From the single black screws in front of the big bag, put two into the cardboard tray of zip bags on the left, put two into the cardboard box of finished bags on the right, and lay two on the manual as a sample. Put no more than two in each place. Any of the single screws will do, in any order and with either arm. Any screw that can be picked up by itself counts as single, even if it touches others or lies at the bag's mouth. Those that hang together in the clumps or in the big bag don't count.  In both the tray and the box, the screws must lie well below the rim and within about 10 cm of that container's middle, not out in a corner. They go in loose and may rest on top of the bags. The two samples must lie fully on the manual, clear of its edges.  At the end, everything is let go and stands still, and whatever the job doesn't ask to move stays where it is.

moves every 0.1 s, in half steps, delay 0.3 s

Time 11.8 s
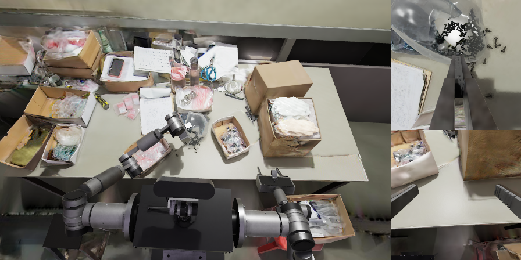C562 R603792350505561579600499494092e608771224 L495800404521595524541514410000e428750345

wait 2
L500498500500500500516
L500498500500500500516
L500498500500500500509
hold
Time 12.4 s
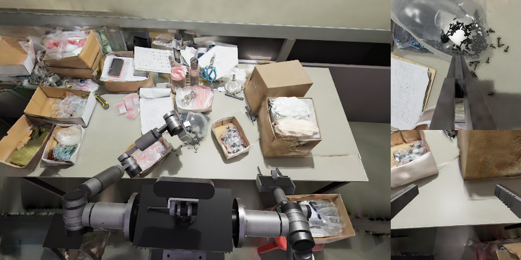C562 R603792350505561579600499494092e608771224 L493798406521594526542515411003e427750345

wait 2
L506514492496498500500e500500500
L521550471488492501500e500498502
L527588448480482501500e500496504
L519606439478476503500e500496504
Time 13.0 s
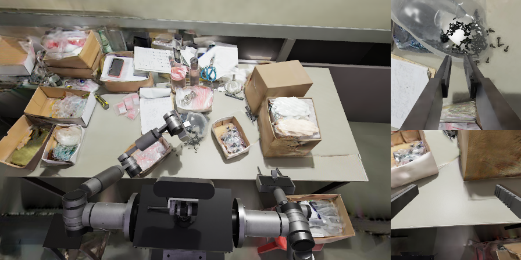C562 R603792350505561579600499494092e608771224 L493798406520595525542514411015e427750345

L503596448480476507500e502496502
L498562466486484505500e504496502
L499522488496494500500e500498500
hold
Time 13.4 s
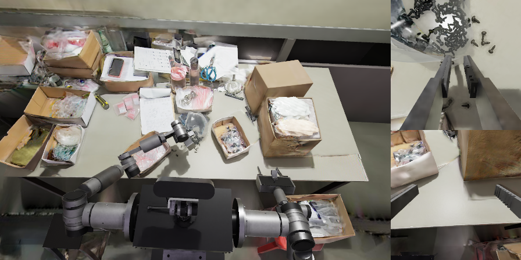C562 R603792350505561579600499494092e608771224 L498817395516598513555503417015e427749346

hold
hold
hold
L498504500
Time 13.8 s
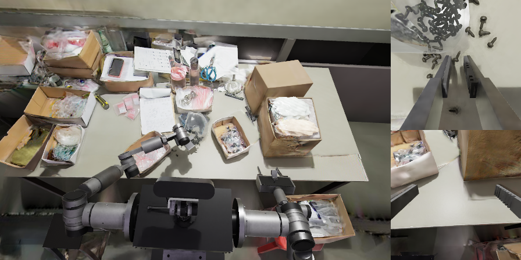C562 R603792350505561579600499494092e608771224 L497822392514598510559500419015e428749345

L498510500498500502500
L498512500e517516483
L500510500e517526477
L502510496500500500484
L502506498500500500484
L500502500500500500494
L500500500500500500494e511514483
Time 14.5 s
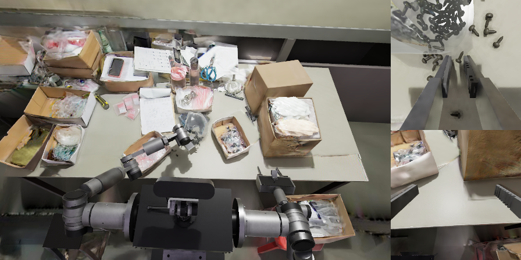C562 R603792350505561579600499494092e608771224 L497824392513599510559500419011e430752343

L491476511502500500494e503516486
L483454517506498498494
L466438538514494497494
L449432553516492499494
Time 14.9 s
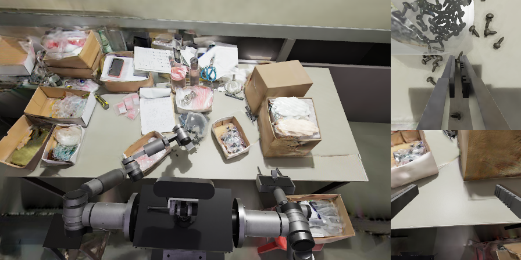C562 R603792350505561579600499494092e608771224 L497824392514599510559500419006e430753342

L443432561518492499494
L443434563518492499494
L441436563518492499494
L441436563518490497494
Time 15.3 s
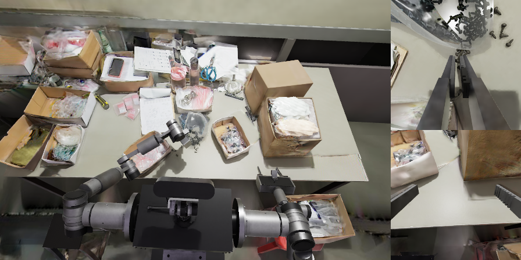C562 R603792350505561579600499494092e608771224 L489811401514597521562507422006e424753343

L466464536510494497494
L490492509
hold
hold
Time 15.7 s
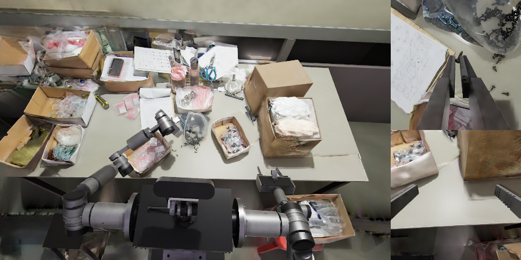C562 R603792350505561579600499494092e608771224 L477797414514593534567516428006e416751347

hold
L495510514e500502498
L475532549504496496494e494512492
L446558585510494493494e483522487
L417580600512494497494e479526483
L401590593512492501494e481526481
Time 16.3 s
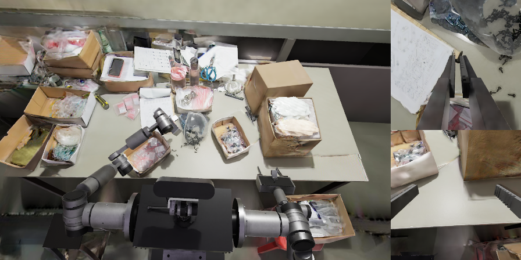C562 R603792350505561579600499494092e608771224 L475799417515593535568516428006e415752347

L405582569510494503494e483524483
L438554537506498502494e489516487
L477520511e496508494
L496502500
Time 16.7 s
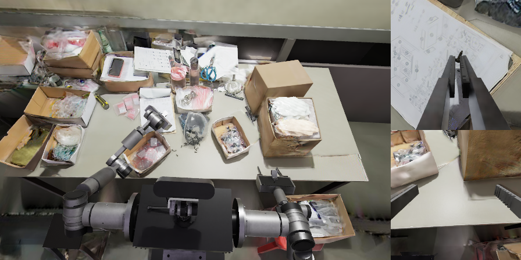C562 R603792350505561579600499494092e608771224 L458816437514589543571521433006e412757344

hold
hold
hold
L500500502500500500514
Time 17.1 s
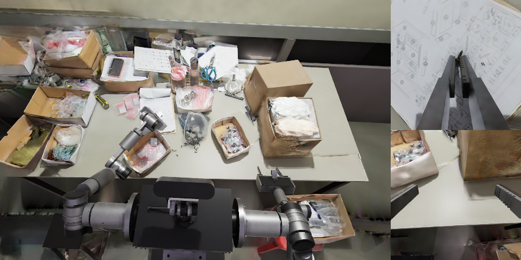C562 R603792350505561579600499494092e608771224 L451821440513588545572523434006e410759342

L500500500500500500514
L512476491498502500508
L523454483496504500500
L542438468492508500500
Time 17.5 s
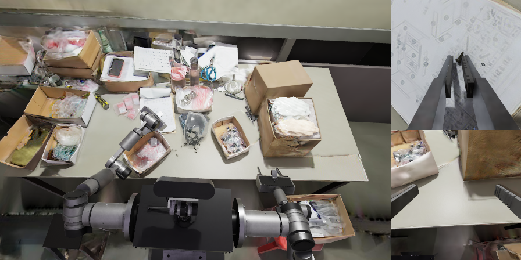C562 R603792350505561579600499494092e608771224 L451821440513588545572523434015e411758342

L558430455488512501500
L566430452488514501500
L565432450488512501500
L567432448488512501500
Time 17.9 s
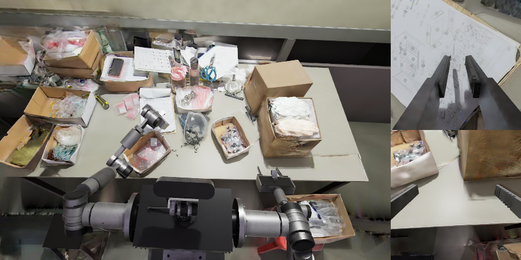C562 R603792350505561579600499494092e608771224 L458810434515591540569520430019e413756344

L569432448488514499500
L569434448486512499500
L569436446486512501500
L540462470494508500500
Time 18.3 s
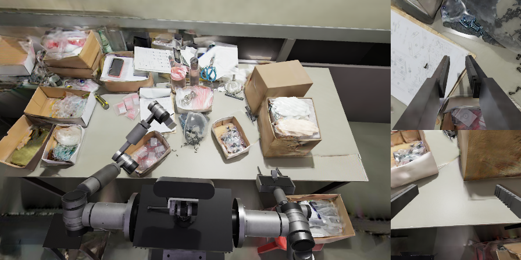C562 R603792350505561579600499494092e608771224 L473796423518594529561513422019e421748347

L510490495
hold
hold
hold
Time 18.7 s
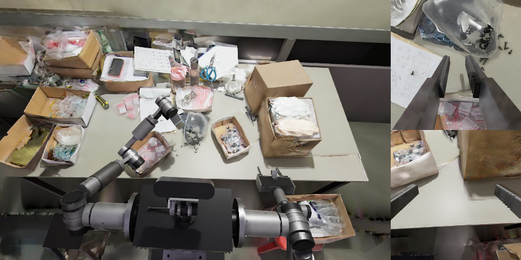C562 R603792350505561579600499494092e608771224 L484785415520596522555507417019e430741349

L517524489498500500500e510508493
L562584463494504500500e531524476
L606640428490508501500e552538459
L623660403488510501500e559542449
L609638400492510498500e555534449
L572586428496506498500e534524462
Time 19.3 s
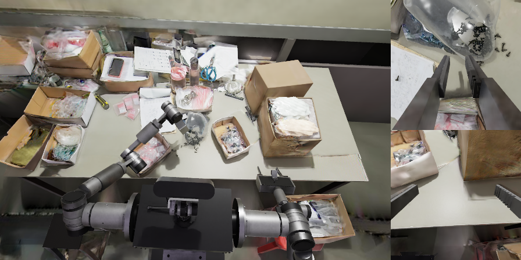C562 R603792350505561579600499494092e608771224 L493798410520596518554505416019e433744346

L526534471e515506485
L506504496
hold
hold
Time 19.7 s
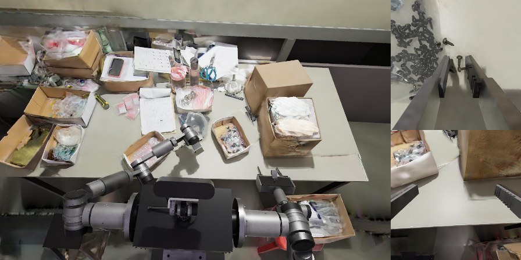C562 R603792350505561579600499494092e608771224 L511823392521597512549500413019e443751337

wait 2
L500504498
L500508498
L500510500
L500512500
L500510500500502500480
L500506498500502500480
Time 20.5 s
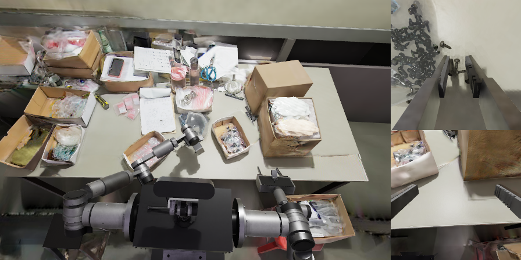C562 R603792350505561579600499494092e608771224 L512823392521597512549500413019e443751337

L500502498500500500491
L500500500498500500494e493494510
L488476509502498500494e481494515
L473454517504498502494
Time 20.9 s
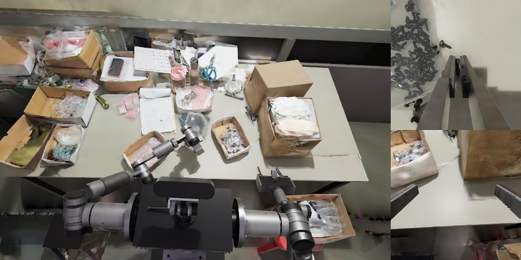C562 R603792350505561579600499494092e608771224 L512825392521597512549500413006e443751337

L452442531508498504494
L438432541512494503494
L430432544512494505494
L428434546510496505494
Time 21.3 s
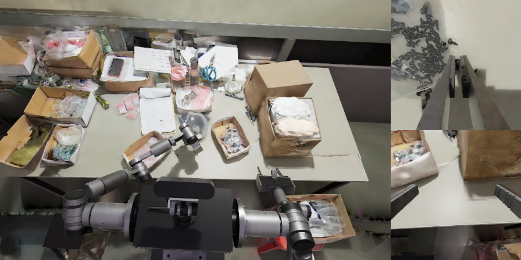C562 R603792350505561579600499494092e608771224 L509818394521597514549502413006e439751339

L426434548512494503494
L426434548512494503494
L426438548512496505494
L426436548512496505494
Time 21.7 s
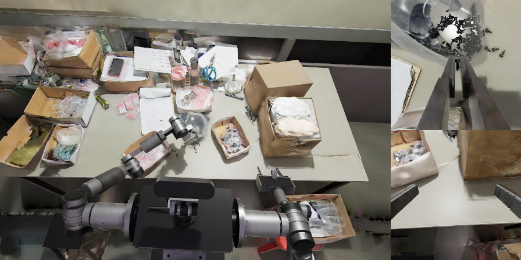C562 R603792350505561579600499494092e608771224 L494803404517596524552512416006e430750344

L457466526506496504494
L490494507
hold
hold
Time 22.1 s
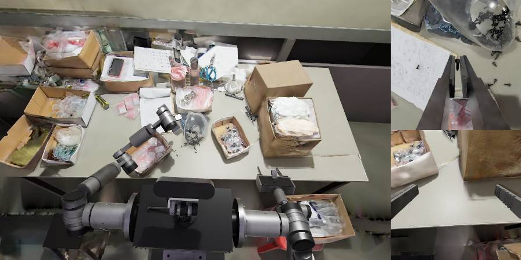C562 R603792350505561579600499494092e608771224 L479790414513594532555521419006e422747348

hold
L487512515e492506498
L456546548502498498494e476518493
L414584581504496496494e455534486
L373610591506496500494e445540481
L352618584508496506494e443540479
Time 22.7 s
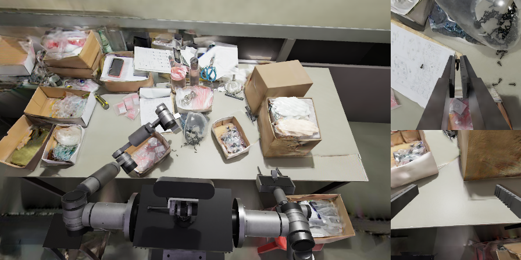C562 R603792350505561579600499494092e608771224 L476792417513594533555521419006e420748348

L361602561508496508494e453532478
L408564533506498504494e469522486
L464526510e488508495
L494504500
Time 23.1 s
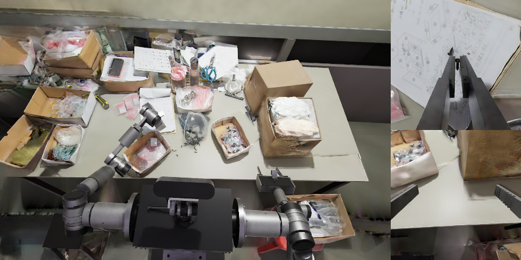C562 R603792350505561579600499494092e608771224 L449815435510592538556526422006e410755345

hold
hold
hold
hold
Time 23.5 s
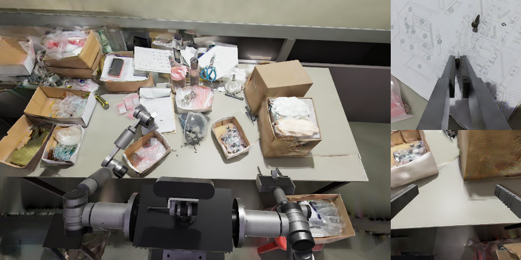C562 R603792350505561579600499494092e608771224 L440821438509591540557528423006e406758343

L500500500500500502514
L500500500500498502514
L514476493496502500508
L525454487494508500500
L547436478492514500500
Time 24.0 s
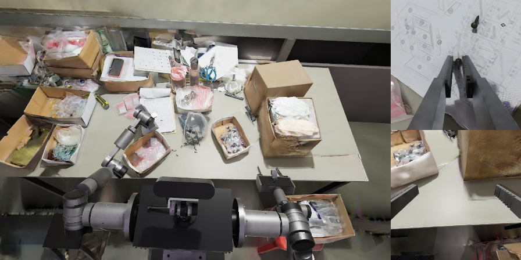C562 R603792350505561579600499494092e608771224 L441820438509591540557529423015e406757343

L566430466488518501500
L574428464486520501500
L574430462486520501500
L574430462488520501500
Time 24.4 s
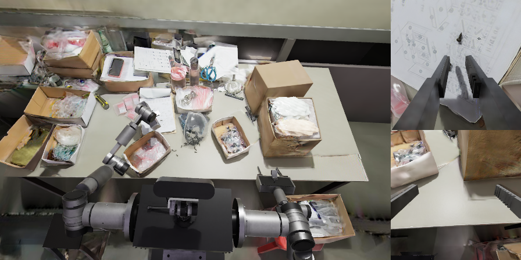C562 R603792350505561579600499494092e608771224 L448810434511593534551524417019e409753346

L576432462488520503500
L578434460486520503500
L578432460486520501500
L543460480494512500500
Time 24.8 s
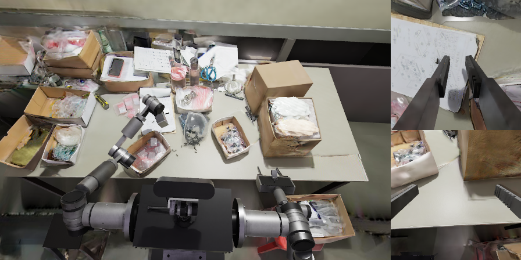C562 R603792350505561579600499494092e608771224 L465795425516596522537515408019e418742351

L510488497
hold
hold
hold
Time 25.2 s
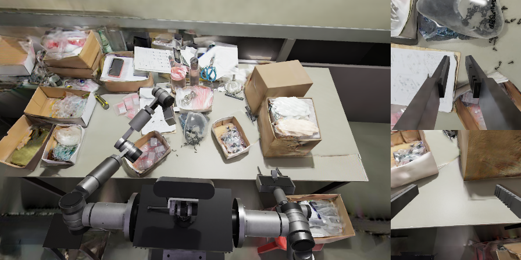C562 R603792350505561579600499494092e608771224 L477785419518598513525508404019e427730354

L498514496e494510498
L495554482e476542493
L495602452500504502500e453576482
L501636410494512504500e438596471
L507648371488516503500e438596459
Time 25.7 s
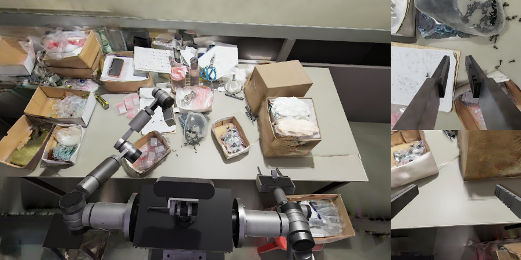C562 R603792350505561579600499494092e608771224 L477788418517598513525509404019e425734353

L509630361486516499500e444584457
L503584396488512499500e462552470
L500532458494504500500e487518489
L500506494
